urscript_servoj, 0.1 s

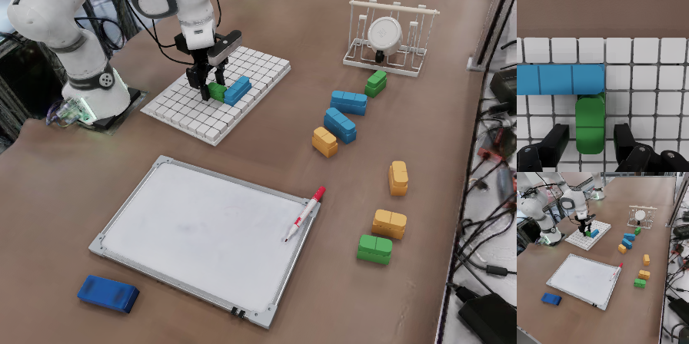R joints 15 -7 7 -167 2 159 31, 315 126 49, -1 0 -100, -17 -99 0, 49. Camera 878 -592 740, -35 54 -77, 90 42 -11
servoj([0.2637, -0.1172, 0.1206, -2.9074, 0.0269, 2.7816, 0.5468])
rq_move(59)

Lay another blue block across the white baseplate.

servoj([0.2730, -0.2025, 0.1182, -2.9050, 0.0506, 2.6954, 0.5382])
rq_move(61)
